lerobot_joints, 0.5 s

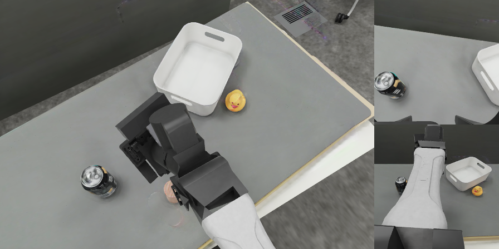R joints -25 72 69 -39 -12 -10, 318 -116 210, 74 -12 -66, -16 -99 0, 67. Camera 149 -1 759, 25 -34 -91, -81 -58 -1
{"j1.pos": -24.6, "j2.pos": 72.0, "j3.pos": 68.7, "j4.pos": -38.7, "j5.pos": -11.8, "j6.pos": -10.2, "grip.pos": 91}

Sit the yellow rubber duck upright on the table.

{"j1.pos": -36.4, "j2.pos": 76.6, "j3.pos": 65.4, "j4.pos": -36.5, "j5.pos": -18.7, "j6.pos": -18.2, "grip.pos": 84}
